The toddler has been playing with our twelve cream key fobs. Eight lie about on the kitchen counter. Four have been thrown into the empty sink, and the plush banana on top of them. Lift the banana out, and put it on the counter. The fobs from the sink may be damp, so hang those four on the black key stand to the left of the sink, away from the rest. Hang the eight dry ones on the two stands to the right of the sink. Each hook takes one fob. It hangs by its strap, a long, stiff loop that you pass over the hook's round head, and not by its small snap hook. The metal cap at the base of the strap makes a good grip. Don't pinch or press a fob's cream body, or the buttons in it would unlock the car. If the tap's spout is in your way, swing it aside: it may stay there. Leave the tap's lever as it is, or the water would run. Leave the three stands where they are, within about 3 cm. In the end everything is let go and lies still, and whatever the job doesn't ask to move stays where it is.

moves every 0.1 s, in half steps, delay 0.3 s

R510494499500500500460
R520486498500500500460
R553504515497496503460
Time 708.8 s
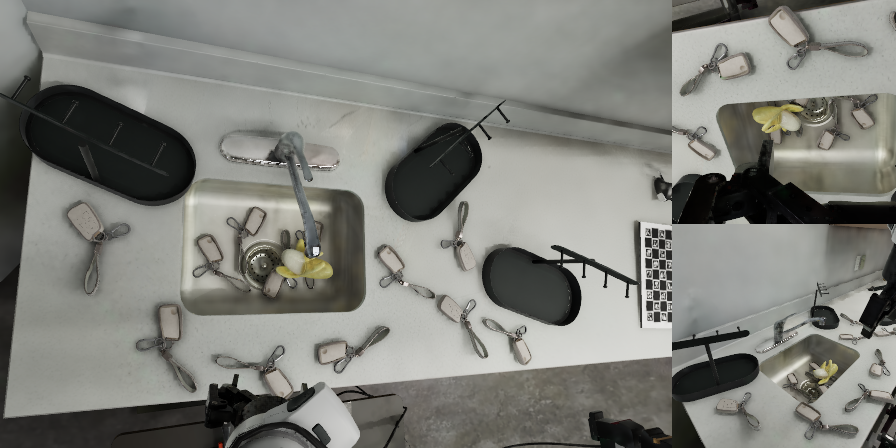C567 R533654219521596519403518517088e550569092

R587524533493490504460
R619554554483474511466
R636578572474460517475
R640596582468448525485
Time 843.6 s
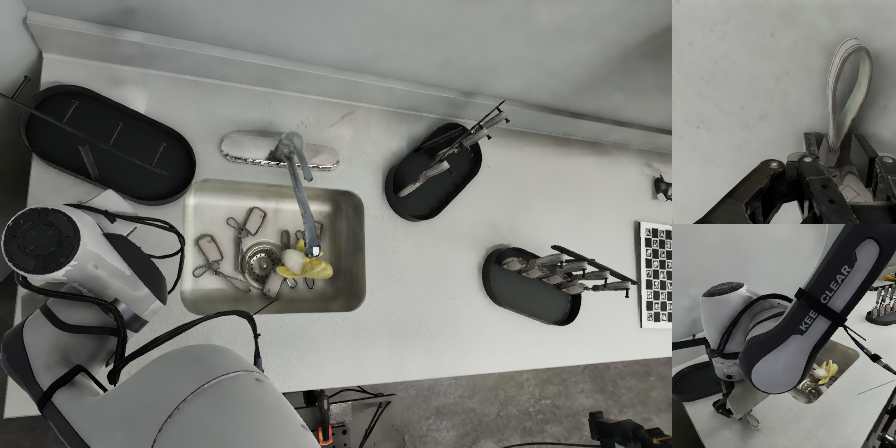C567 R468714269500600507400500500031e529578194

R504498496
R503496497
R501496499
R501496499
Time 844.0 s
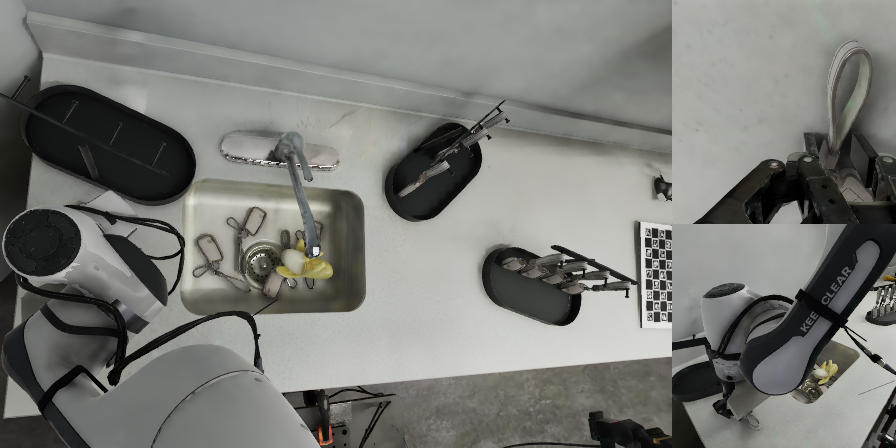C567 R468715268500600507400500500031e529578194

R501496499
R501496499500500500469
R501496499500500500469
R501496499500500500472
R501496499500500500482
R501496499500500500490
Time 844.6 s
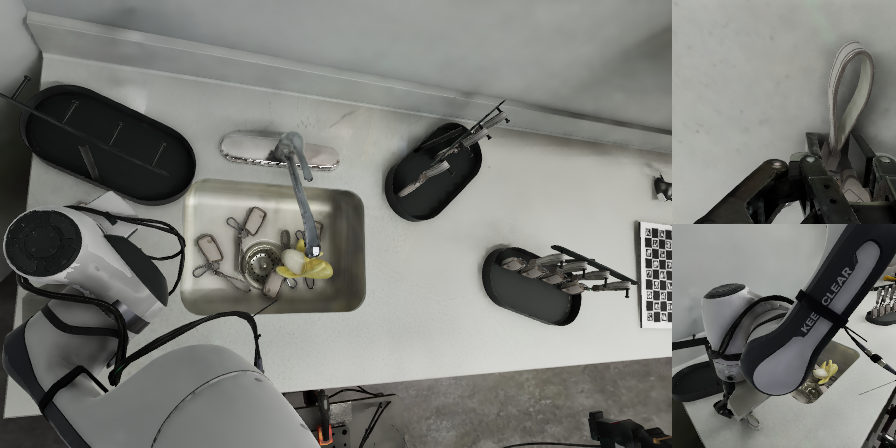C567 R468715268500600507400500500023e529578194

R501498499500500500490
R501480501500500500490
R501464501
R506422506500504500490
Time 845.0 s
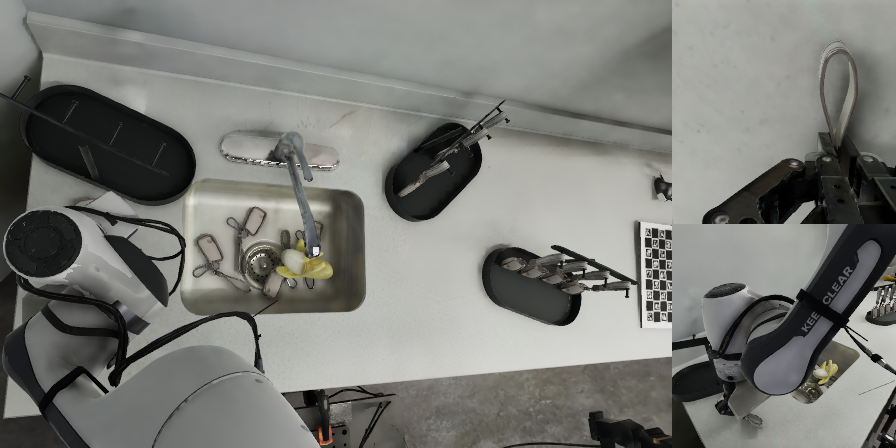C567 R468714268500600507400500500010e530577193

R510386504499506501490
R523350506497518506490
R534328506494528511490
R561326508495536515490
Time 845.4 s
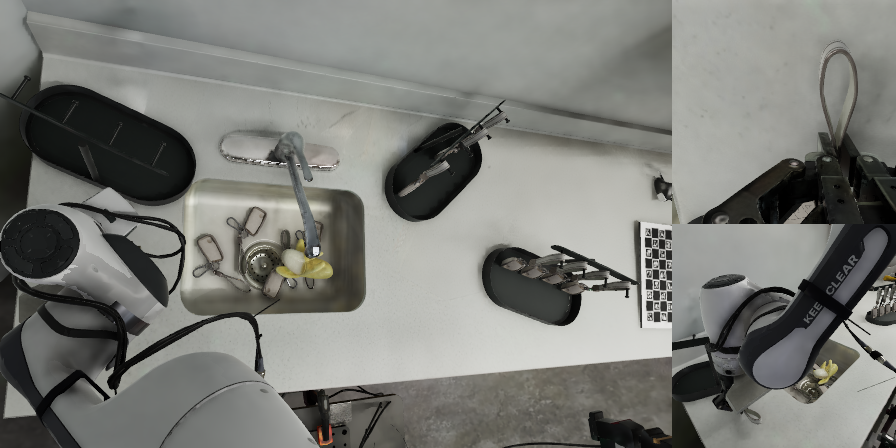C567 R468709270499600509400499500010e531575191

R583334509494542517490
R609356509493546521490
R623374509492550524490
R638394511492554527490
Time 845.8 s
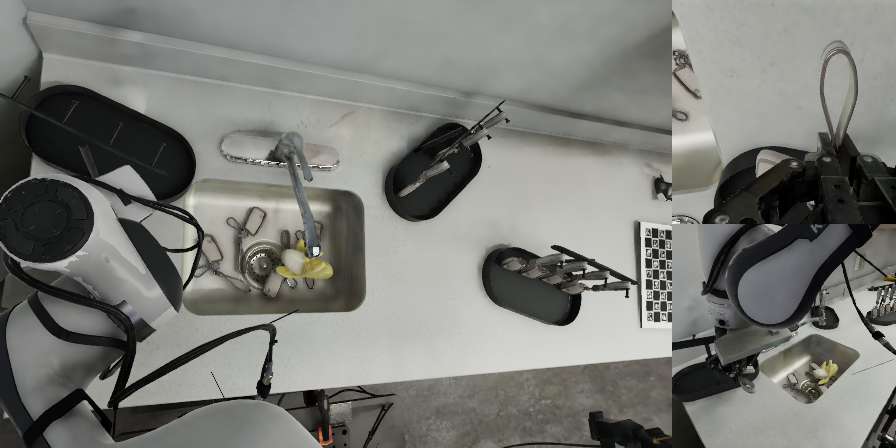C567 R473684275495599512401493516010e537566180

R647406511492556527490
R651420510492558530490
R651426510491558531490
R651436510489562535490
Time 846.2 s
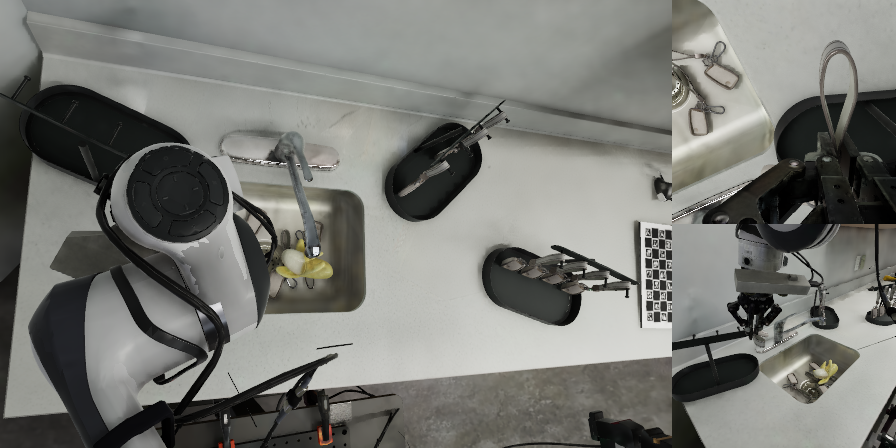C567 R492664280488598515411482543010e545558168

R651442513489564538490
R651450515488566539490
R651458518489566541490
R650466520488566542490
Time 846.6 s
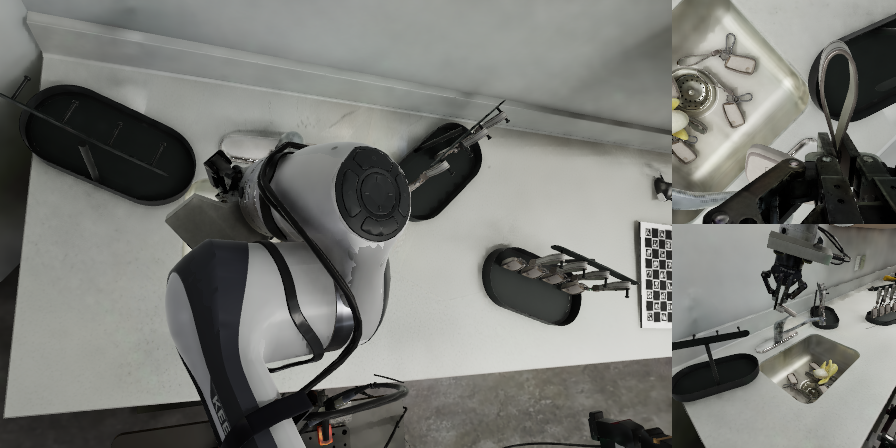C567 R518652284479596519433471569010e550555159

R650472522488566545490
R651480524486566546490
R652484531486564549490
R652492540488562551490
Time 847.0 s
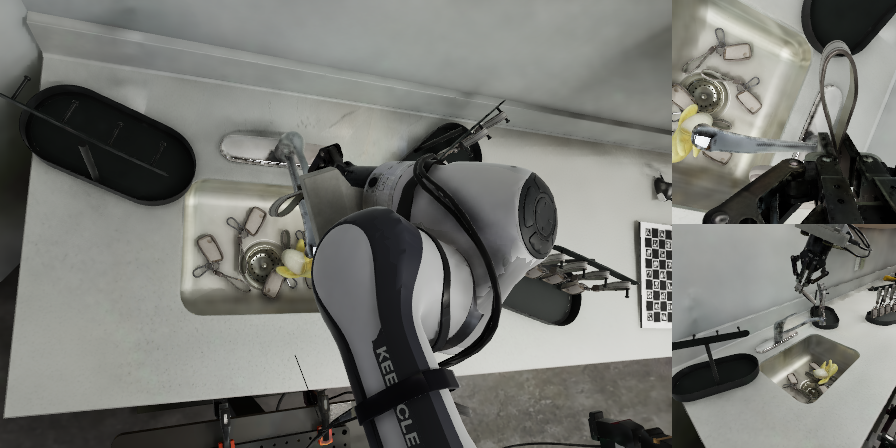C567 R546646287470592526468465588010e555554156

R655502548488560551490
R656518555488556551490
R657528559486554552490
R659538564486550552490
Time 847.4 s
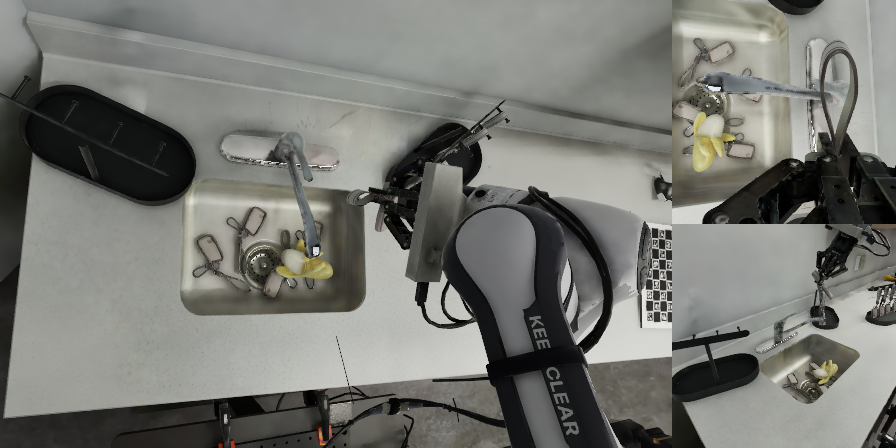C567 R572645288462586534509466594010e559555157

R661544567488546551490
R663554568489542549490
R661560569491540548490
R660570571492534547490
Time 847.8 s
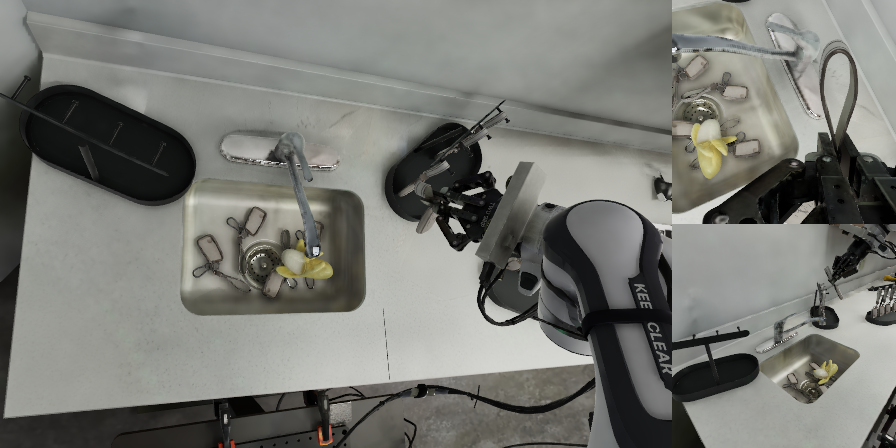C567 R598649290455578542543478587010e567558166

R657578574494532545490
R646590579494526542490
R636600583496522540490
R599598585498514532490
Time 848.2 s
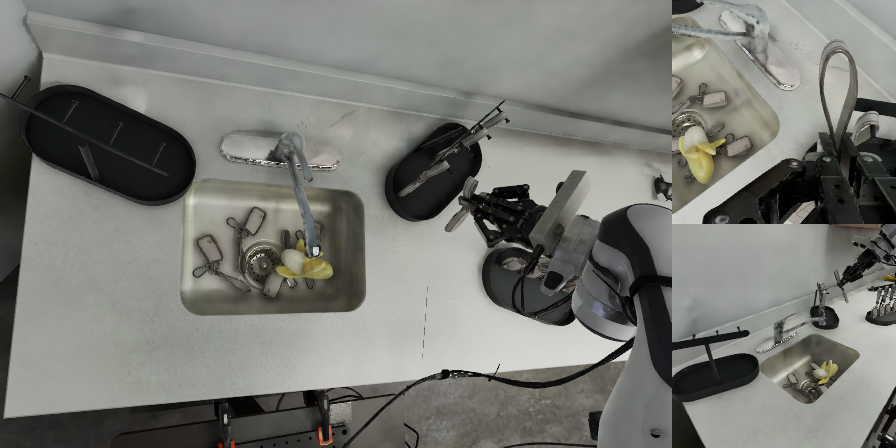C567 R623658294450571550566494575010e578568180

R568590588501510527490
R527566585504504521490
R501542579505500517490
R487518568505498514490
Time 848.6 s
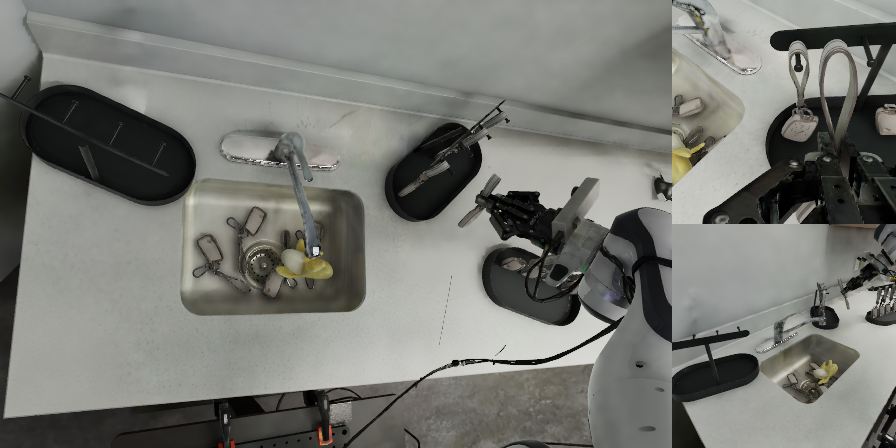C567 R642672299447566554576508565010e592583191

R486504558505498511490
R489498546507498510490
R491498539508498509490
R494500534508498509490
